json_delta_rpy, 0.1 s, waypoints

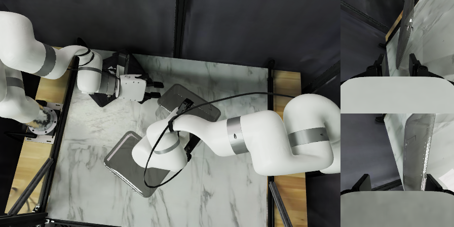R 58 -63 221, 72 -39 -58, -50 28 -82, 89. L 148 44 163, 15 -94 -29, -58 16 -80, 41. Camera -250 -28 1153, 30 2 -95, 11 -99 2

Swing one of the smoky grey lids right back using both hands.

{"right": {"position": {"x": 3.9, "y": -1.6, "z": 5.7}, "rotation": {"roll": -0.2, "pitch": 0.0, "yaw": -0.1}}, "left": {"position": {"x": 1.4, "y": -9.6, "z": -2.4}, "rotation": {"roll": -0.2, "pitch": -0.2, "yaw": -0.1}, "grip": 0.45}}
